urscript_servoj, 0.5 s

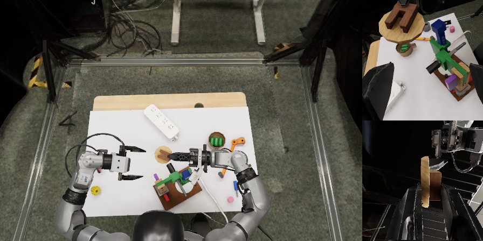R joints -57 -53 35 13 -46 -60 -17, 286 -7 351, 9 99 -5, -27 8 96, 19. L joints -45 71 -15 -7 -40 13 -77, 266 93 340, 3 -88 -48, -95 12 -28, 78. Camera 65 -42 1196, 38 0 -92, -3 -100 -1
servoj([-0.9886, -0.9336, 0.6150, 0.2320, -0.8076, -1.0459, -0.2929]) # right
rq_move(193) # right
servoj([-0.7877, 1.2337, -0.2556, -0.1233, -0.6904, 0.2202, -1.3387]) # left
rq_move(6) # left

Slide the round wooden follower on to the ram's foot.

rq_move(255) # right
servoj([-1.4284, 0.9972, -0.6583, 0.2903, -0.5380, 0.1758, -1.6032]) # left
rq_move(5) # left
